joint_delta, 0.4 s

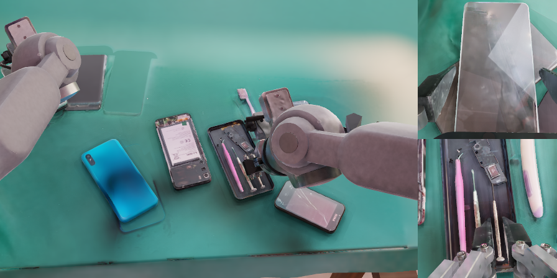R joints 40 60 -89 88 139 -29 40, 617 -68 13, 41 13 -90, 29 -96 0, 14. L joints -28 -72 87 -34 -145 20 -45, 826 364 31, 54 35 -77, 55 -84 0, 88. Camera 103 45 853, 57 -3 -82, -5 -100 0

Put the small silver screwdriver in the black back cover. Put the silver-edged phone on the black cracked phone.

R520494502507516485509503 L479513495472494505480501
